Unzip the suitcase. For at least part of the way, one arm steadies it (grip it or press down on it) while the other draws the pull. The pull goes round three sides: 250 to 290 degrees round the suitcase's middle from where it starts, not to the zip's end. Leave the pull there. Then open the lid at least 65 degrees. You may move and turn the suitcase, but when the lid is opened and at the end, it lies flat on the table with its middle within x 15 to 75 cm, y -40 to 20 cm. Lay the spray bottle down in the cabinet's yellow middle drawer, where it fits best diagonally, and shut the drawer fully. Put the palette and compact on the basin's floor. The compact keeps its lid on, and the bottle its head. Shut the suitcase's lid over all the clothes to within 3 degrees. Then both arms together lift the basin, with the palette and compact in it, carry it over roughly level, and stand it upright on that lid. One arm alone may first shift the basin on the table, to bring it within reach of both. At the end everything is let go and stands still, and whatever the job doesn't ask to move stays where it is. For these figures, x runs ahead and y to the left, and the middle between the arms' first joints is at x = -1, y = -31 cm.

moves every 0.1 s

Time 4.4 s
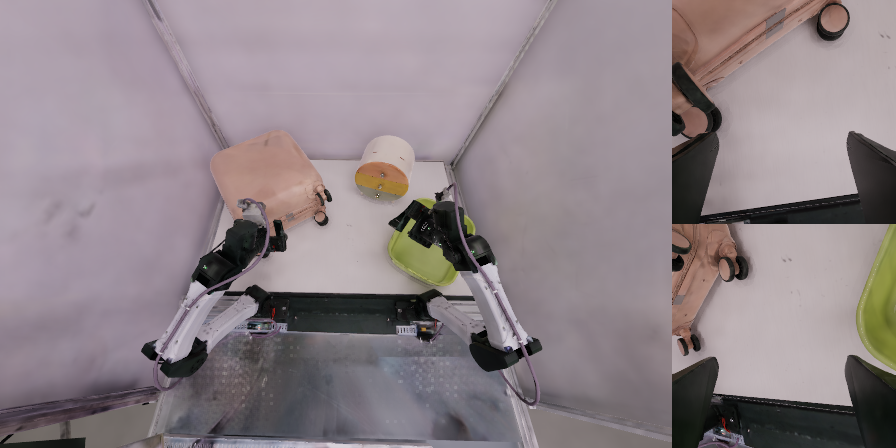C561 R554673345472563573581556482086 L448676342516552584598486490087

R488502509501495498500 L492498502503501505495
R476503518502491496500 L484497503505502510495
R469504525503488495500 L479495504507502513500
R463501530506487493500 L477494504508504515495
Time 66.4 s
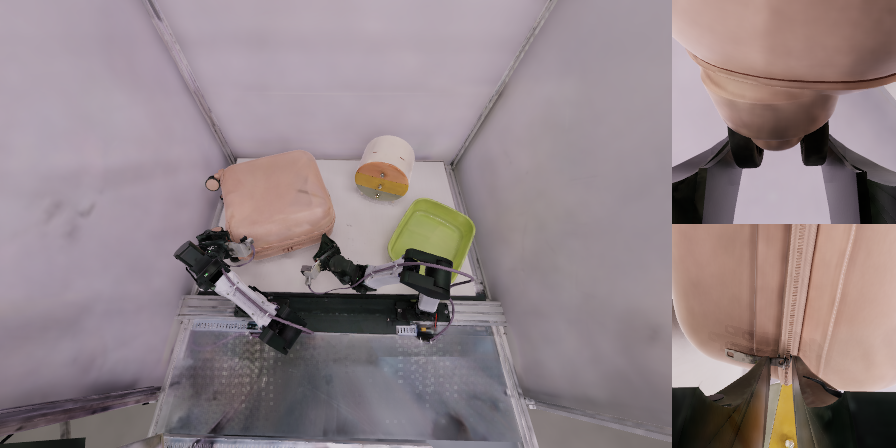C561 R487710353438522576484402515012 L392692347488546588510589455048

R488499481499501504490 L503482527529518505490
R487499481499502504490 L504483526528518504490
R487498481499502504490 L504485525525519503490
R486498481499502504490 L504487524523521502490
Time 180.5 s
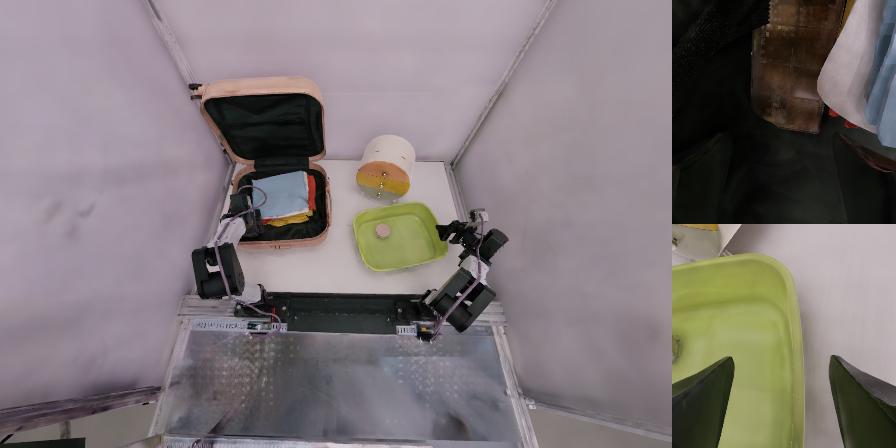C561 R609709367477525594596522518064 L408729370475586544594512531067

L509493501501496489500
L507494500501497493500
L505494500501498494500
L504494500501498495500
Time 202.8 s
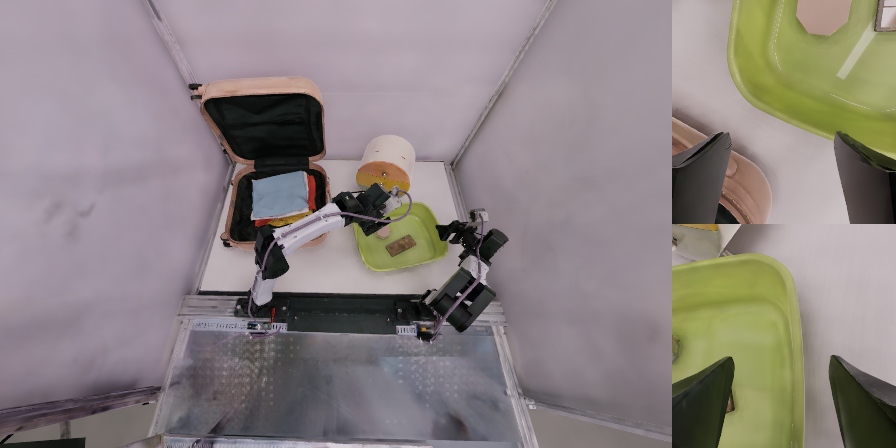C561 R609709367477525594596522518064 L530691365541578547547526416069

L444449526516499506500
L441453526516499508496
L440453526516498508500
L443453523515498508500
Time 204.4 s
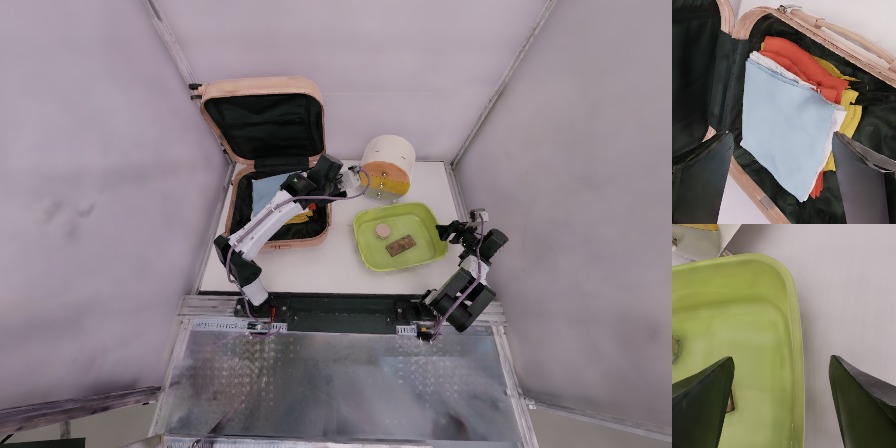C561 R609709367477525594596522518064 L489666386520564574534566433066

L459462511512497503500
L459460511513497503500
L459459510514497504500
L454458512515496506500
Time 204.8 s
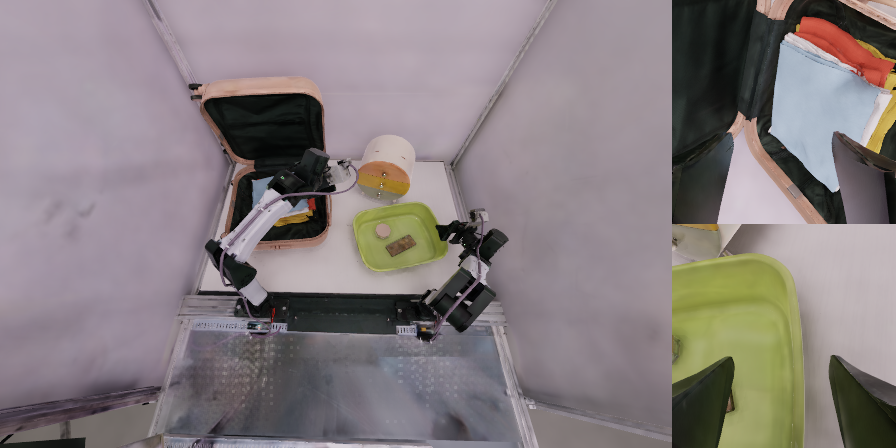C561 R609709367477525594596522518064 L479661390516559579531573439066

L460461509513496504500
L453455510516495505500
L446450512518495507500
L434443516521494509500
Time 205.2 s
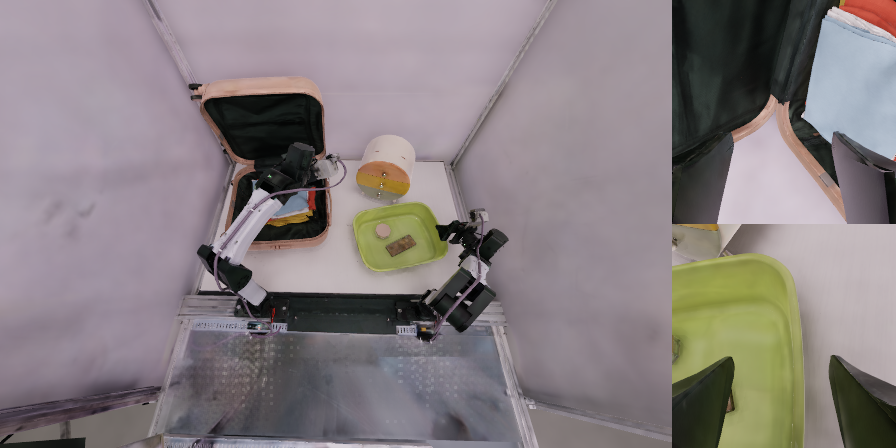C561 R609709367477525594596522518064 L467654395509552585527581447066

L447449511518495507500
L449446510520495508500
L450446511521496509500
L441442514523495510500
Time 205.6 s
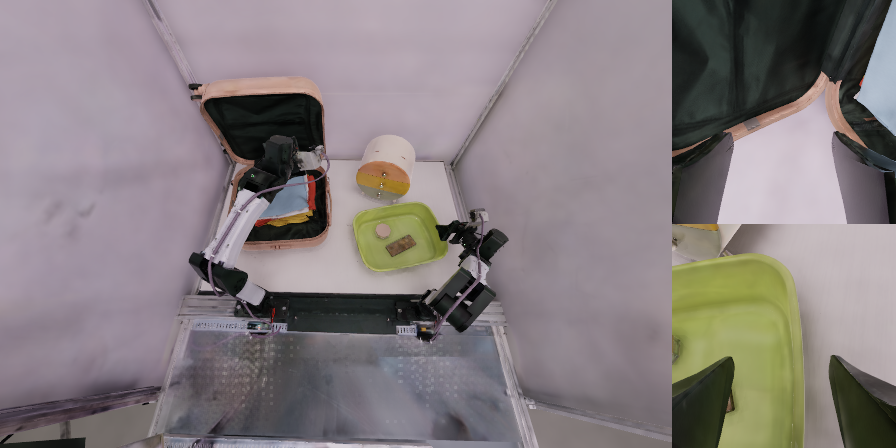C561 R609709367477525594596522518064 L452645401499541591521589460066

L451448509519495507500
L455443510521497507500
L458440512523499508500
L455440516525500509500
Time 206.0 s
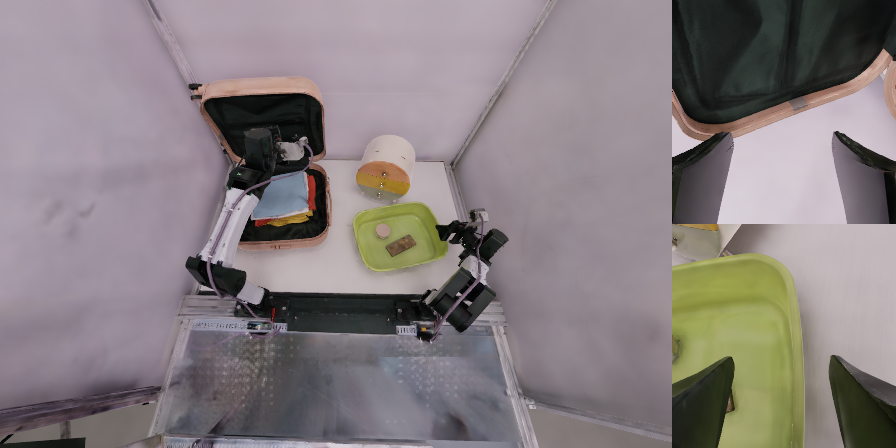C561 R609709367477525594596522518064 L438636407491527596514596474066

L452442516525499509500
L464446515523501508500
L479452509519503506500
L484460511517504505500
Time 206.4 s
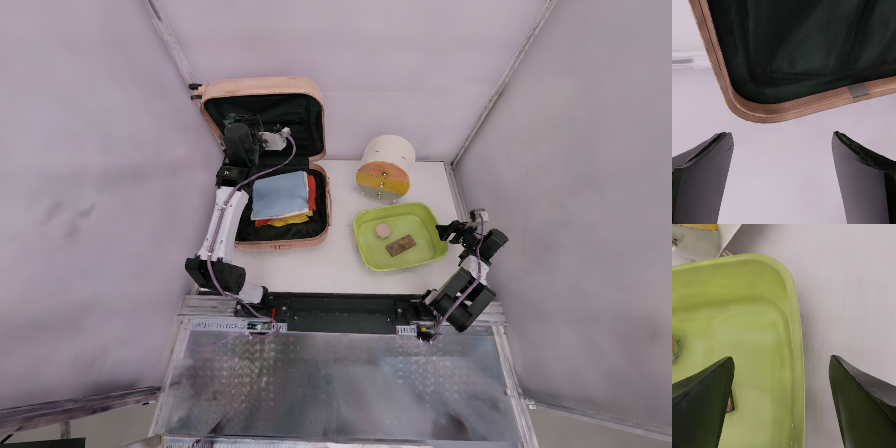C561 R609709367477525594596522518064 L425626412487511599507599490066

L487469513514504504500
L486474514513504504500
L487477512511503503500
L489478509511503502500
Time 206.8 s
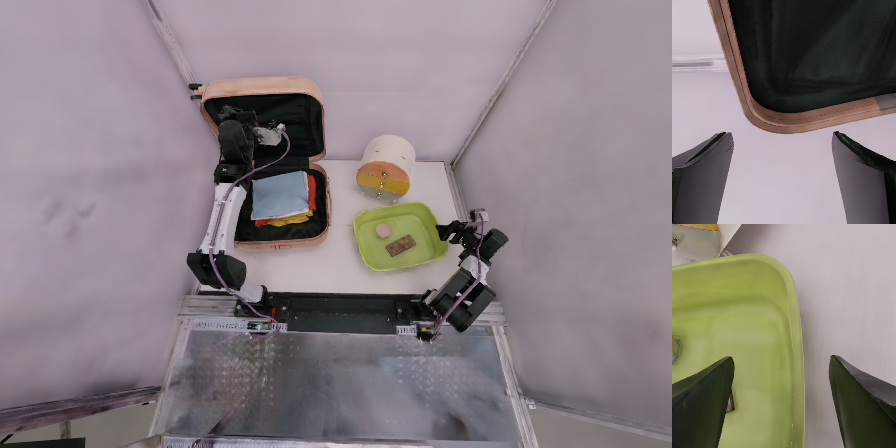C561 R609709367477525594596522518064 L422624417488503599503600497066

L491478506510503502500
L491478504509503502500
L491479503509502501500
L491480503508502501500
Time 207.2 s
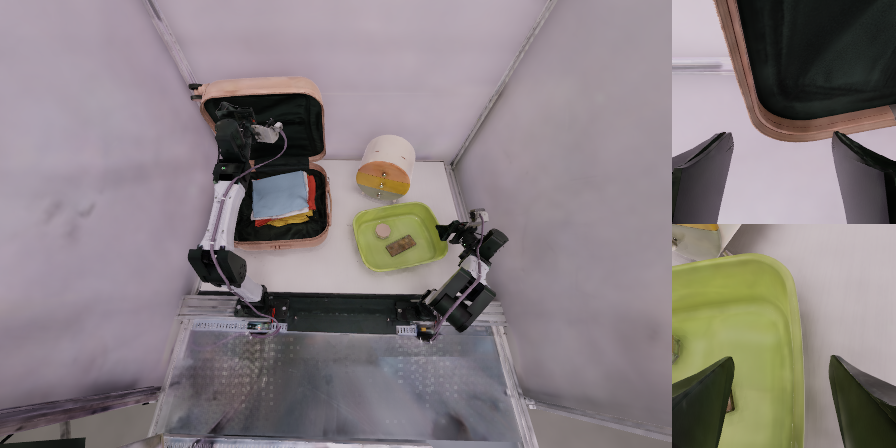C561 R609709367477525594596522518064 L420623420490499599501600501066

L492480502508502501500
L493481500507501501500
L494480497507501501500
L496480495506501500500
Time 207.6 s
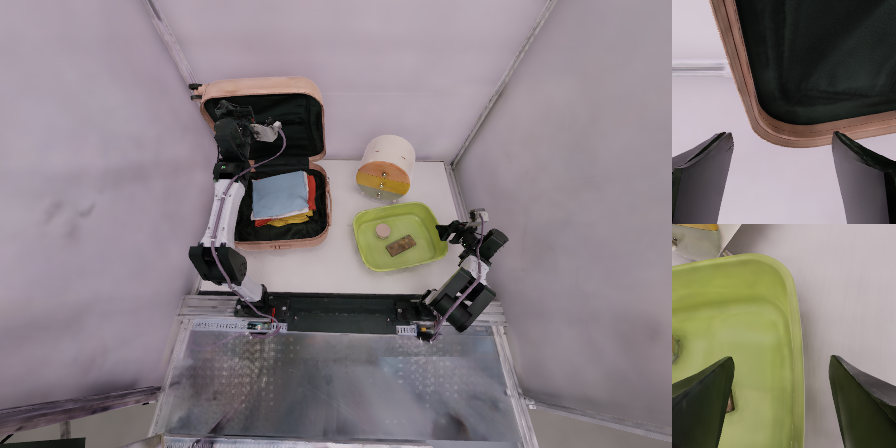C561 R609709367477525594596522518064 L419622422490497599500600503066

L496480494506501500500
L495482494505501500500
L495482494505501500500
L495482494505501500500
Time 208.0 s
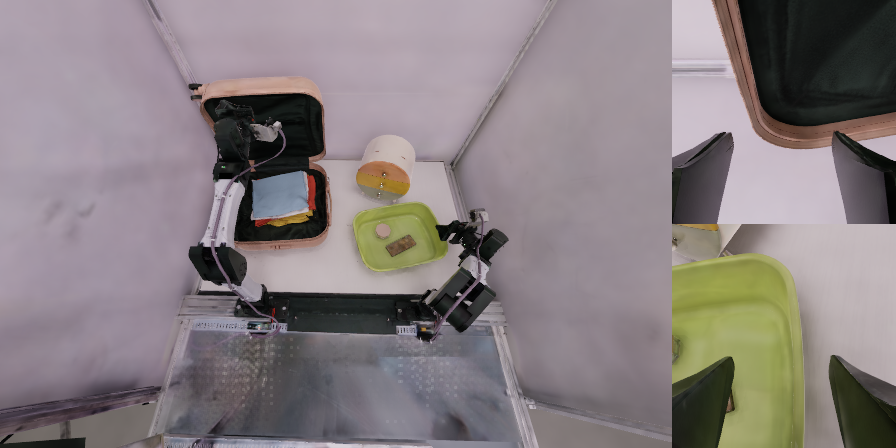C561 R609709367477525594596522518064 L419622422491497600500600503066

L495482494505500500500
L495482494505500500500
L495482494505500500500
L495482494505500500500
L495482494505500500500
L495482494505500499500
L495482494505500499500
L497483494505500499500
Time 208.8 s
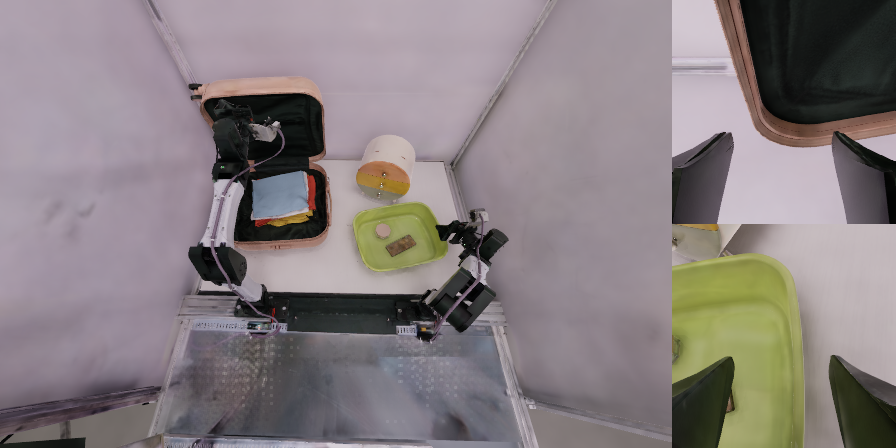C561 R609709367477525594596522518064 L418622422490496599500600504066

L499483494505501500500
L499484494505501499500
L499485495504501499500
L499486495504501499500
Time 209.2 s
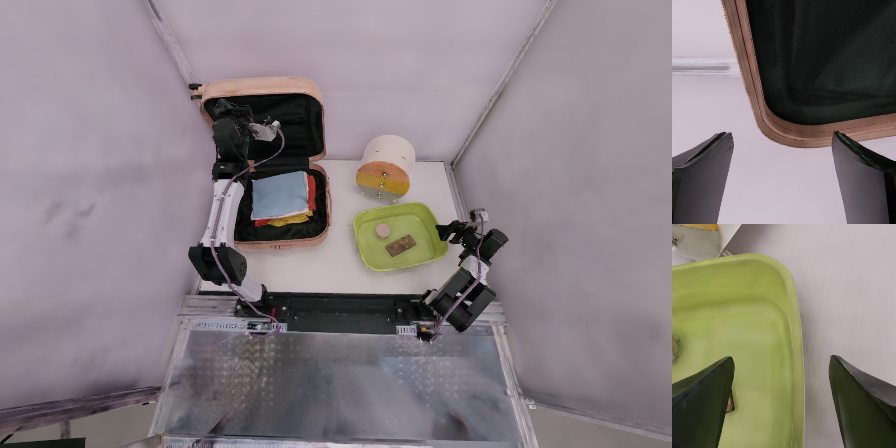C561 R609709367477525594596522518064 L418621422491495599500600505066

L498486494504500499500
L498486494504500499500
L498486494503500499500
L498487494503500499500
L498487494503500499500
L498487494503500499500
L497480508503500499489
L495474521503500499489
L495475525502500499492
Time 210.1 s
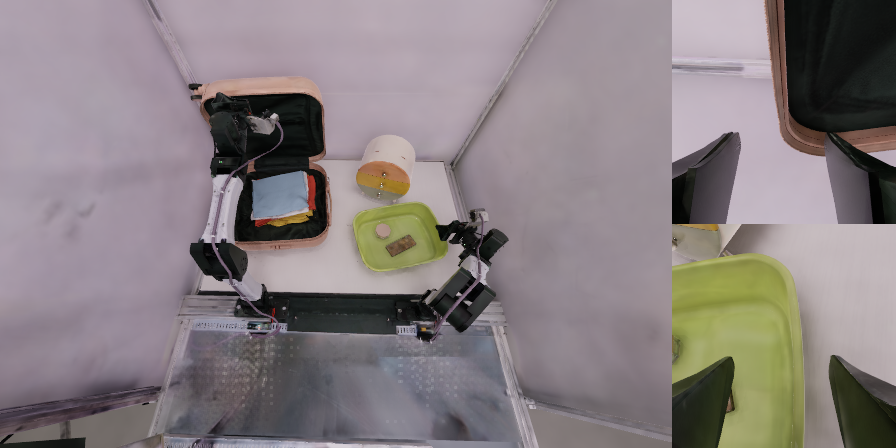C561 R609709367477525594596522518064 L418614425491490599500600510056

L495491530
L496504531495501499500
L497505528496501499500
L498505522496501499500
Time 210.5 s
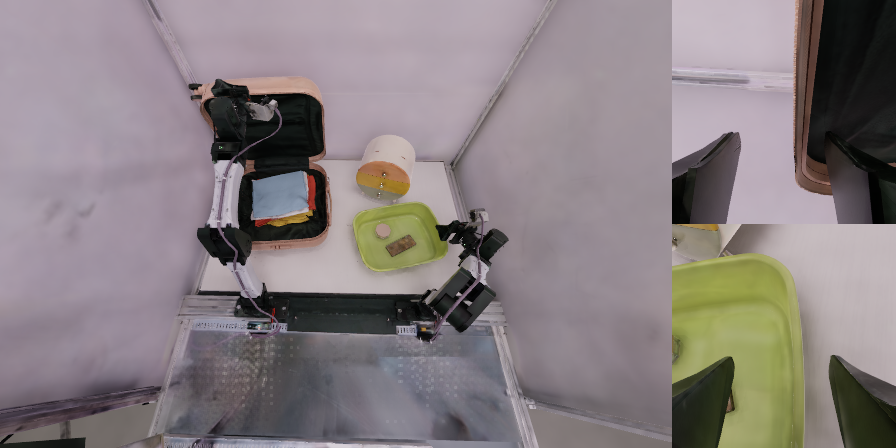C561 R609709367477525594596522518064 L416613436491490599500600510056

L499506511496501499500
L499502503
L499500498499501499460
L499499497499500499460
